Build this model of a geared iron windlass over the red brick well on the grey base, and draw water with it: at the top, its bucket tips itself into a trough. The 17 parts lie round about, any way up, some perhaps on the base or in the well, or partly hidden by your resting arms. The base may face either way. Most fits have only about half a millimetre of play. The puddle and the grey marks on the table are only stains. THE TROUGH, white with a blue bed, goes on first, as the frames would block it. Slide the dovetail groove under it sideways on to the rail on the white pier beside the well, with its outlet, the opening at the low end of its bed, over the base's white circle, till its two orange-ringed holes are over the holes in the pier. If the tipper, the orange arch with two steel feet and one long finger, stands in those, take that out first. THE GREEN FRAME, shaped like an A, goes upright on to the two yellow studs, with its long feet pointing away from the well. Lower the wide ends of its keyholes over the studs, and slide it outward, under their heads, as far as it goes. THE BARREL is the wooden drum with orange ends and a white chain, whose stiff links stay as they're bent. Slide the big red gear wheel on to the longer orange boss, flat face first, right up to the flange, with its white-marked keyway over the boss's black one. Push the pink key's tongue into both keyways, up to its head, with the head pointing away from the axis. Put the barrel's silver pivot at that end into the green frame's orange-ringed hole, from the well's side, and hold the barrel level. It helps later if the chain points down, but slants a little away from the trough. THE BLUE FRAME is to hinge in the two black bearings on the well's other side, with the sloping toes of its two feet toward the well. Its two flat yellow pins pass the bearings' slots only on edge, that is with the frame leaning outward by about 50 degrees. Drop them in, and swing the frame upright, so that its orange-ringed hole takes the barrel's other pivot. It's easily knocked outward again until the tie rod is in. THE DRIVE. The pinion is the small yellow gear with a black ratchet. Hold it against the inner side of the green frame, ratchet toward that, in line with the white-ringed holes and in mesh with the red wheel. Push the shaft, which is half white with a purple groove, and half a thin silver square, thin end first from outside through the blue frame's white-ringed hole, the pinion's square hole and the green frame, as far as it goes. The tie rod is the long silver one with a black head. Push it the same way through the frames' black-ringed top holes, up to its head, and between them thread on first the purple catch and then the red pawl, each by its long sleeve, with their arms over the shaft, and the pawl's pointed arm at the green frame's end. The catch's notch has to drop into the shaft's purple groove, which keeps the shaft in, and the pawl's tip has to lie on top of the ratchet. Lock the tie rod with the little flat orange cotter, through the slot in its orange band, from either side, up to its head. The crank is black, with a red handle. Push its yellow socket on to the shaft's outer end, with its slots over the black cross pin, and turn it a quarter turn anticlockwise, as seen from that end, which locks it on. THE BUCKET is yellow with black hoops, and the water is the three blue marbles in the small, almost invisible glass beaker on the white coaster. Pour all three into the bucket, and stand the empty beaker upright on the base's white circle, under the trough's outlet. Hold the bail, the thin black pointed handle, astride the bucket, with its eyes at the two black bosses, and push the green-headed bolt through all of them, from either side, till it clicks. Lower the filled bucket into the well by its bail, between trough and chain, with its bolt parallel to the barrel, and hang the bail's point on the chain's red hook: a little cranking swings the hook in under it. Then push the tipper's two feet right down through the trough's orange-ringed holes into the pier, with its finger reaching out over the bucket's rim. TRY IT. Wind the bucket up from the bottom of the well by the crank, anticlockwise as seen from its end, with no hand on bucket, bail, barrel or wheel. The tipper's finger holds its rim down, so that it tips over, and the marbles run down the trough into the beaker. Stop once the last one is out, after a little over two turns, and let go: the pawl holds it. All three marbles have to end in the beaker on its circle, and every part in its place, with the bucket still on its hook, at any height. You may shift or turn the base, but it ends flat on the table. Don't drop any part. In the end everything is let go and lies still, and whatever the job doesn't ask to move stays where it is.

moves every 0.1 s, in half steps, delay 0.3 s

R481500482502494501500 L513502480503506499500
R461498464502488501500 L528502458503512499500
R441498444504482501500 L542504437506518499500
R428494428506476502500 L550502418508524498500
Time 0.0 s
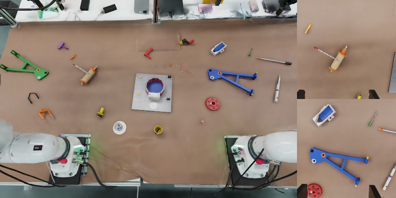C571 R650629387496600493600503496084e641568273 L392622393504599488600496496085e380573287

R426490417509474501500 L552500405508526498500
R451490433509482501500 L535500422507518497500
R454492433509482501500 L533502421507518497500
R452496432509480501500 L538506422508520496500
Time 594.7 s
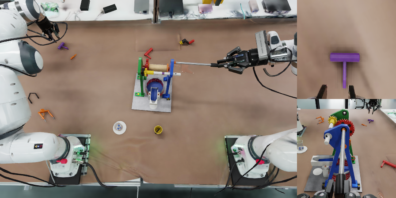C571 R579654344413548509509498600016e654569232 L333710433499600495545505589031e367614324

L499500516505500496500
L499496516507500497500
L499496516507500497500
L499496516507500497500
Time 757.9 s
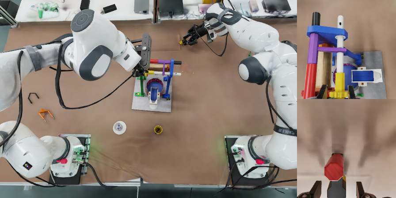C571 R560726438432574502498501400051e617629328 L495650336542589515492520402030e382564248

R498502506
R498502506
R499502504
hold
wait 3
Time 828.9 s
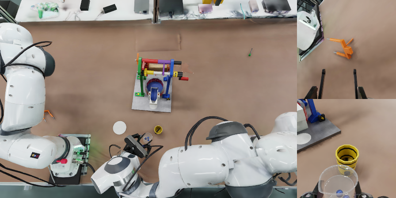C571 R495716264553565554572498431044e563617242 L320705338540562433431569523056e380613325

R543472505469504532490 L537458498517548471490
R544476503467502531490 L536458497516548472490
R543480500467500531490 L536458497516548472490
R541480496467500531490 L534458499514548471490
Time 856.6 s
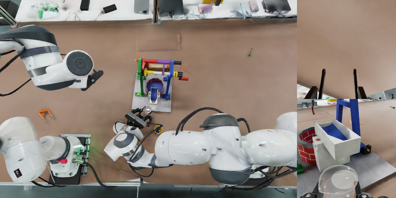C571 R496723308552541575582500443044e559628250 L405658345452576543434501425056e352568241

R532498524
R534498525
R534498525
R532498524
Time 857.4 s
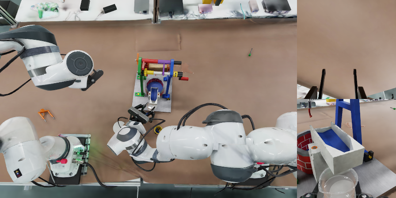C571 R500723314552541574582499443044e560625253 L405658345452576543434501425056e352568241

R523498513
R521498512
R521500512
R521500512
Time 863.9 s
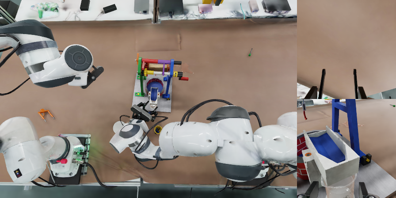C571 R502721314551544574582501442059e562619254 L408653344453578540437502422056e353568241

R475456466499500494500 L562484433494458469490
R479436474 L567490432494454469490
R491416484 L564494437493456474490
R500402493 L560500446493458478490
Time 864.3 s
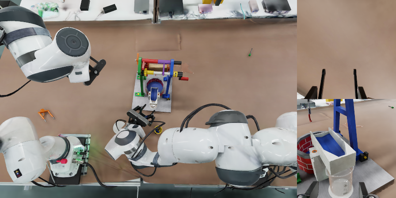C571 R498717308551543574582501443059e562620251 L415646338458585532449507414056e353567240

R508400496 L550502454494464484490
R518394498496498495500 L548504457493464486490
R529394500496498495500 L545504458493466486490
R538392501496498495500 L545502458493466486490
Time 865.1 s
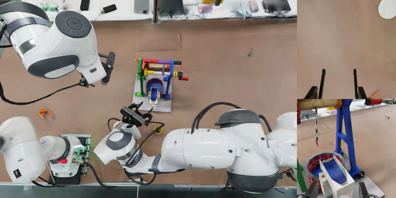C571 R495693305552544573581501442059e566610249 L432646323472595513484508402056e358566243

R553424514499496494500 L529502467494474494490
R559422520499496494500 L531502468494472494490
R565420525498496496500 L533502465493470493490
R572416529498496496500 L538504461492466490490
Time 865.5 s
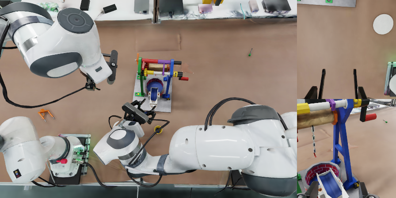C571 R500683306552545573581501442059e571601250 L437647319476597506498506400056e360566243

R563430525498494496500 L531502468493472493490
R568430528498494496500 L533502469494472494490e513498502
R571434533498492496500 L536504468493470493490
R579432541497492498500 L539504466493466493490
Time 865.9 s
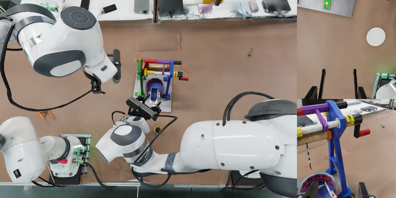C571 R506673308552546572581500441059e578592251 L442648315480598500511502401056e362565244

R566444537498492499500 L530504477494472494490
R570444540498490499469 L531506480494470494490
R572446543498490499469 L533506479493468493490
R579446548498488499470 L538506475493464493490
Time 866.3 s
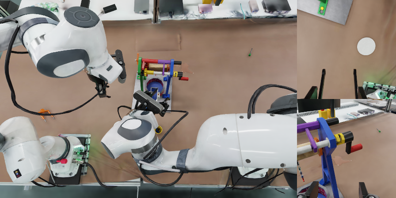C571 R515664311553547570580499440059e586584252 L447649309484598494524498403056e364565244

R564456541497488501486 L531506482494472494490
R570458542499488502500 L531506482494470494490
R576458544499488502500 L535506480494468494490
R585456550497488501500 L537506477492464494490
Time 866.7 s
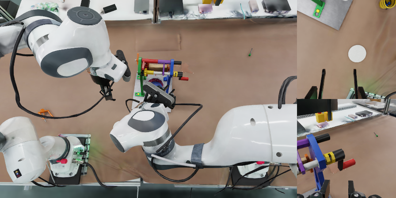C571 R524657315553548570580498440027e595578254 L452650306488599488537493407056e365564245

R570464542497488501500 L529506481493472496490
R574466545497488501500 L530506484493470496490
R578466545499488502500 L533506483493468496490
R585466550499488502500 L538508480491464496490
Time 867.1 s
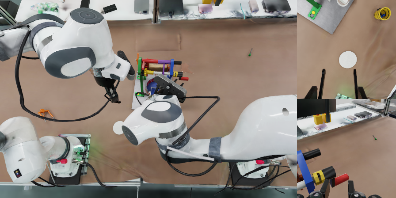C571 R532652319553549569580499440027e604573255 L457650303492598484547489413056e367564246

R570472542499488502500 L528506483492470497490
R575474543498488503500 L530508484492470497490
R578476545498488503500 L531508482492468497490
R586474551497488501500 L535508480492464497490
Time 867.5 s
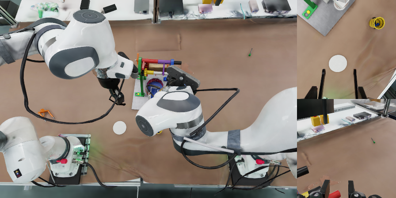C571 R544647325552551569580498440027e616568256 L462652299498598478559484421056e368564246

R573478542497488501500 L527508485494470498490
R575480543499488502500 L526510483491470499490
R579482543499488502500 L527512482491468499490
R588484549499488502500 L529514481489464498490
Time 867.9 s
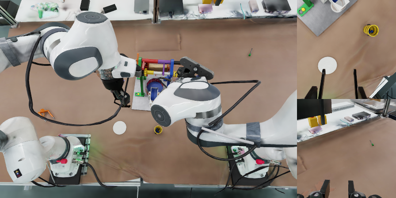C571 R552645330551553568581498441027e625566257 L467652297502597475568480430056e370564247

R573486542499488502500 L523512484491470499490
R575488543498488503500 L521514483491470499490
R579488543498488503500 L522516481490468501490
R586490548499488502500 L525516481490464501490
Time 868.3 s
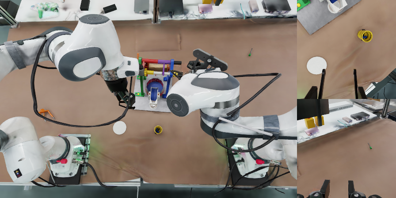C571 R564643336551554567581498441027e637565257 L472653294507595470578476442056e372564248

R571492541499488502500 L518516483492470502490
R574494540499488502500 L520516485490470501490
R577496540499488502500 L521516483490468501490
R585496545499488502500 L524518482487464501490
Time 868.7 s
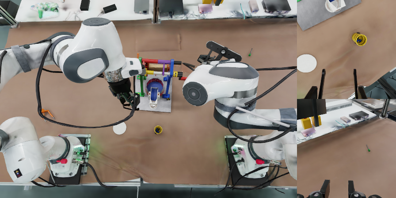C571 R575642342550556566581498441027e647565257 L476655292511594467585473454056e373564248

R571496538501488503500 L517516485492470502490
R573498539501488503500 L517518485492470502490
R577500540501488503500 L518518483489468502490
R584504544499488502500 L521520483487464501490
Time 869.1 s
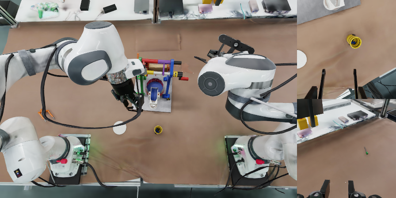C571 R586642348549558565581497441027e656567256 L481657290516592464590471467056e374564249

R569502537499488502500 L514518486489472502490
R570506535501488503500 L515520488489470502490
R572506536501488503500 L516520487488468504490
R580510542501488503500 L520522485488464504490
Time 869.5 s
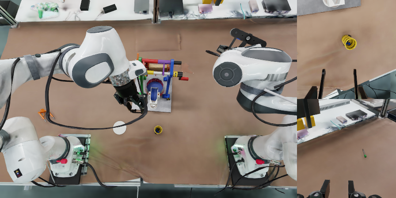C571 R596643354548559565581498442027e664569254 L485659288521590462594470481056e376564249

R567508533500488500500 L513520487491472503490
R569510534500488500500 L513522487489472505490
R569512534502488501500e562532476 L514522486488470504490
R577516540501488503500e562532476 L519524486485466504490
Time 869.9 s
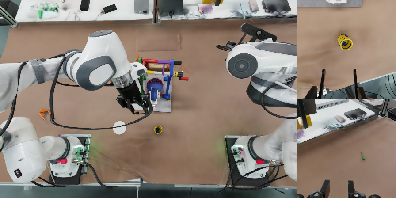C571 R607645360547561564581498442027e670571252 L488661287525588460595471495056e377564250

R562514530501488503500 L512522489488472504490
R562516530499488502500 L512524489489470505490
R564518531502488501500 L513526487487468506490
R572524536502488501500 L517528485487466506490
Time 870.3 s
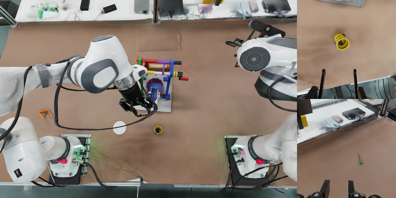C571 R617648366546562563582498442027e675573250 L491664285529586458596472509056e379564251

R559520527500490500500 L509524487489472505490
R559522527500490500500 L511528488488472507490
R558524529500488500500 L511530488487470506490
R565530536502488501500 L514534486484466506490
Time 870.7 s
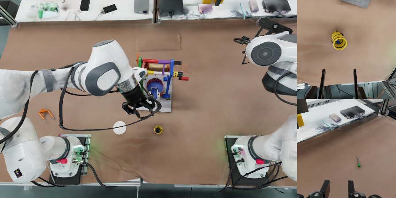C571 R627652371545564563582498443027e679575249 L495667284533584457594475523056e381564252

R553526528500488500500 L509530487488472507490
R553530528500488500500 L509534487488472507490
R552534530501488498500 L512536486486470507490
R559542535501490498500 L513540484486468507490
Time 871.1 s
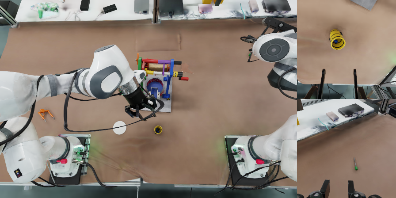C571 R637657376544565562582499443027e681576248 L497671283538582456590478537056e383564253

R546534528499490497500 L507536486488474507490
R547540531501492496500 L507540486488474507490
R548542537501490496500 L507542486487472508490
R555550544502492494500 L509548487484470509490
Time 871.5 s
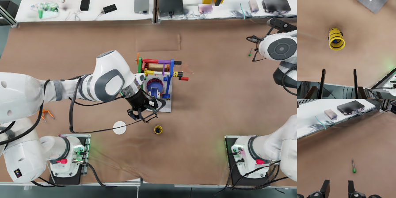C571 R646664380542567562583500444027e683578249 L500676283541580456585483549056e386564254

R544540539502494494500 L504540486488476507490
R538544540502494494500 L503542488490480508490
R530550544502494494500 L502544489490480508490
R534560549503492495500 L502546489490478508490
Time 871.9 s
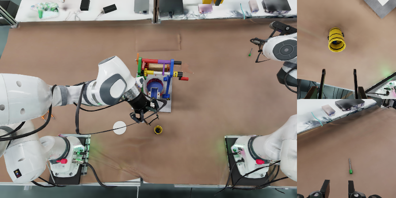C571 R654672384540568561583500445027e683578251 L502682282545578456579489560056e390565256

R527546542503494495500 L499538490493482507490
R527550539502494494500e444478566 L498540489494484506490
R524554540502494494500e445482571 L498540489494484506490
R525566541503492495500 L498544489494484506490
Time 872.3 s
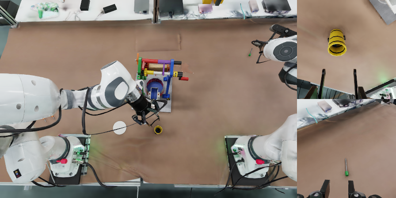C571 R661681388540569561584500445027e680576257 L504688282547576455574494567056e394566258

R520550535504494493500 L495538489497488505490
R514554533503494495500 L494540491498492503490
R510560531503492495500 L496542492498492503490
R513576531502492497500 L496546492499492502490
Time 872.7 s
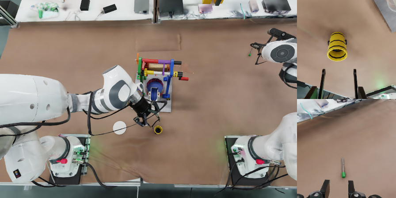C571 R667691392540569560583500445027e677576266 L505693281548576456569498572056e398567259

R505562525503492499500 L494538494499494502490
R498572525502494501500 L496540495
R492576526502494504500 L496540495
R491580525502494504500 L499538497
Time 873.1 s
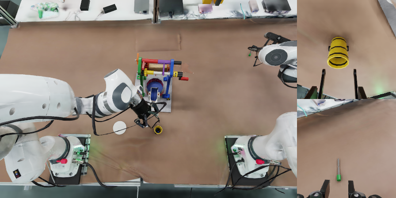C571 R671699395542568561584497445027e677578275 L505699281549575456566500575056e402568261

R490576529501494506500 L499536497
R491564535501494506500 L499532497
R492550538502494504500 L499526497
R493538536502494504500 L499520497
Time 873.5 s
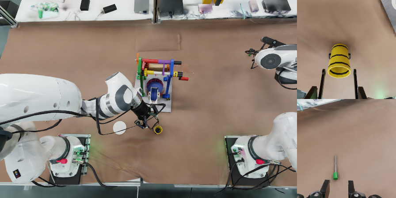C571 R674708396543567560584496445027e683584280 L504705280549575456566501575056e405570263

R492530530503492502500 L499514497
R489520524502492501500 L499514497
R487514520503492499500 L499516497
R484508516501492498500 L498520496
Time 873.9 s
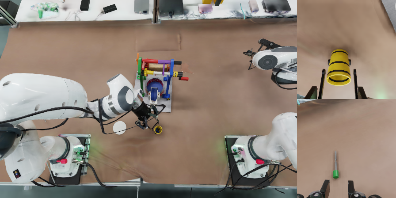C571 R675715399541568560583498445027e688590284 L504709280549575456566501575056e408571265

R484506516501492498500 L498522496
R486506514501492498500 L497522498
R486506514501492498500 L497514498
R487508513501492498500 L497508498
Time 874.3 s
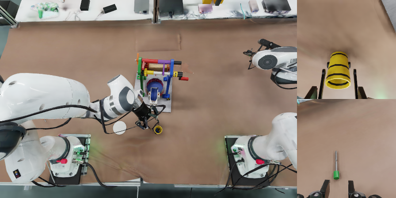C571 R675716400541569560583499445027e690592285 L505711280549575456566501575056e410572265

R485508512501492498500 L497504498
R485508512501492498500
R485508512501492498500 L497500498
R485508512501492498500 L497500498
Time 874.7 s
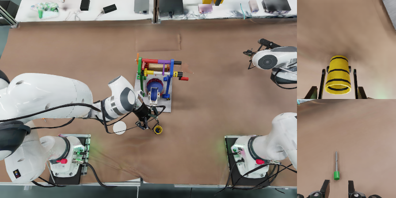C571 R675716400541568560583499445027e690592285 L505713280549575455566501575056e411573266

R485508512501492498500 L497500498
R488508511501494498500 L495500497
R490506508 L495502497
R493504507 L495500497
R497500505 L495500497
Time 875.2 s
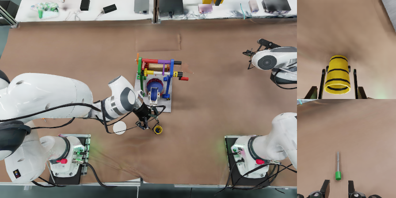C571 R674717400540568561584499446027e690593285 L505713280549575456566501575056e411573266

R498496506 L495500497
R499496504 L495500497
R499494504 L495500497
R498496503 L494500498
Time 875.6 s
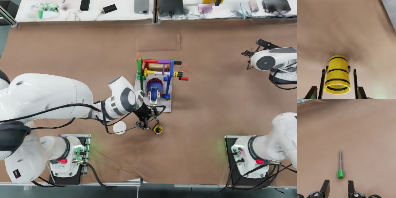C571 R673718401540568562585499447027e692594286 L505713280549575456566501575056e412573266

R498496503 L492500497
R498496503 L491500499
R499496502 L490500501
R499496502 L490500501
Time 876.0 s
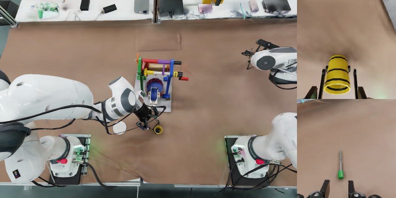C571 R674718401540568562585499447027e692595286 L505713280549575457566501575056e412573266

R499496502 L490498501
R499496502 L493498500
R499496502 L496496499
R499496502 L497496498
L497494498
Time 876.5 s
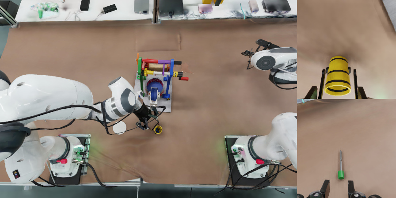C571 R673718401540568562585499447027e692595286 L505714280549576457566501576056e412573266

L497494498
L497494498
L497494498
L497494498
